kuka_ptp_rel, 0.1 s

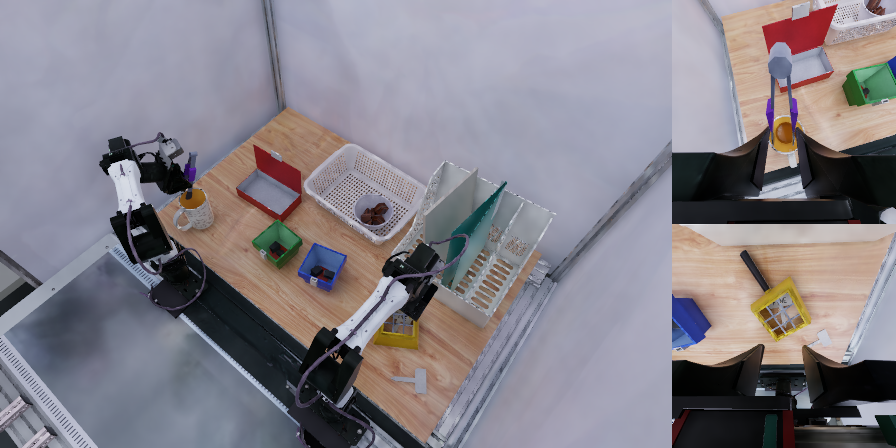R joints 0 82 72 -60 0 0, 287 -306 163, 34 0 -94, -1 -100 0, 59. L joints 65 62 57 -68 58 72, 197 425 210, 83 -21 -52, -27 -96 -3, 36. Camera -169 -454 1235, 43 35 -84, 63 -78 0

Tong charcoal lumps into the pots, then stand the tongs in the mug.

R: GRIP(59.0)
L: PTP_REL {A1 0.10, A2 0.20, A3 -0.11, A4 -0.03, A5 0.09, A6 0.28}
L: GRIP(33.5)
